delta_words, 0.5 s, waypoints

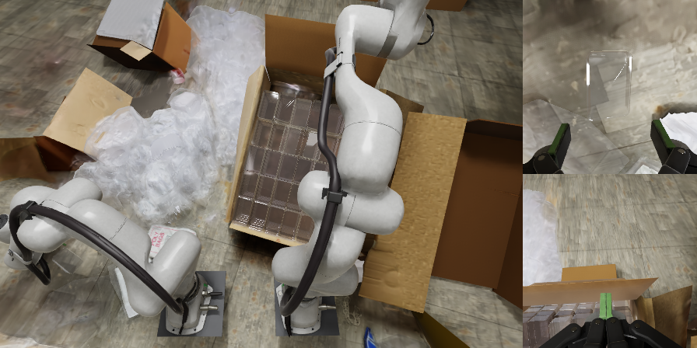R 377 461 851, 19 66 73, 96 2 -27, 0. L -897 1247 358, -2 100 -2, 48 3 88, 91. Camera 1380, 2 84 54, 100 -2 0

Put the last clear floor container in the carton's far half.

R right 0 L left 6 down 19 near 1 tipaway 1 tipright 1 close 1
